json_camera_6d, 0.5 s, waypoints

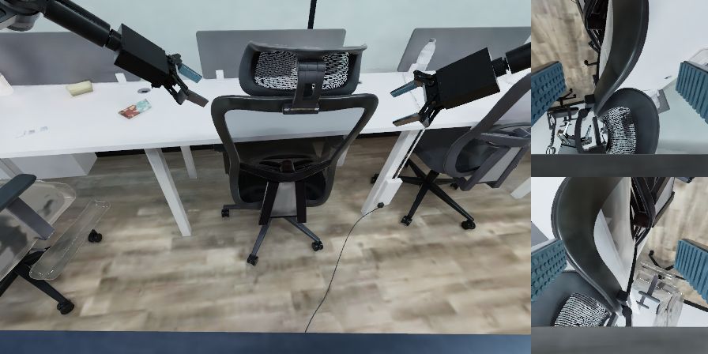R 355 -188 640, -61 19 77, -10 95 -31, 84. L -166 -228 613, 63 19 75, -30 -83 46, 84. Base. Camera 579, 2 -71 -70
{"right": {"position": [0.355, -0.188, 0.640], "rotation": [0.783, 0.268, 0.561, -0.101, 0.945, -0.310], "gripper": 0.084}, "left": {"position": [-0.166, -0.228, 0.613], "rotation": [-0.717, 0.520, 0.463, -0.303, -0.832, 0.465], "gripper": 0.084}, "base": [0.000, 0.000, 0.000]}

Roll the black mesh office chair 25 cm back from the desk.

{"right": {"position": [0.358, -0.230, 0.633], "rotation": [0.694, 0.478, 0.539, -0.305, 0.873, -0.381], "gripper": 0.084}, "left": {"position": [-0.167, -0.227, 0.613], "rotation": [-0.718, 0.520, 0.463, -0.303, -0.832, 0.465], "gripper": 0.084}, "base": [0.000, 0.000, 0.000]}
